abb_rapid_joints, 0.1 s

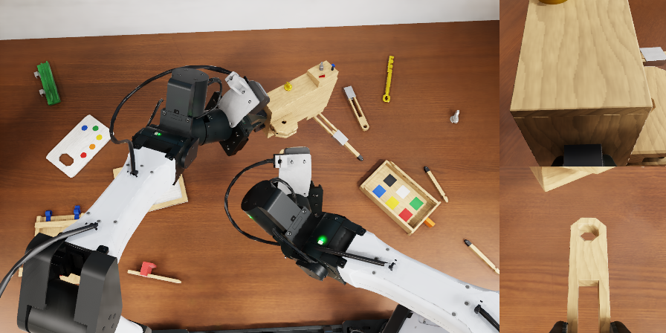R joints 52 78 51 -26 37 40, 286 -50 163, 76 -1 -64, -1 -100 0, 19. L joints -20 98 69 -10 34 25, 403 -2 195, 40 -75 -52, -88 -48 1, 14. Camera 27 32 896, 37 -2 -93, -5 -100 0
T_ROB_R: MoveAbsJ [52.4,78.3,50.6,-26.3,37.3,40.2], vmax, fine, tool0;
T_ROB_R: g_MoveTo 19.1;
T_ROB_L: MoveAbsJ [-20.2,97.6,68.9,-10.5,33.7,24.6], vmax, fine, tool0;
T_ROB_L: g_MoveTo 14.3;

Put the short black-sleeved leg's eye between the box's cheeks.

T_ROB_R: MoveAbsJ [52.4,79.0,53.5,-25.3,40.2,40.6], vmax, fine, tool0;
T_ROB_R: g_MoveTo 0.0;
T_ROB_L: g_MoveTo 0.0;
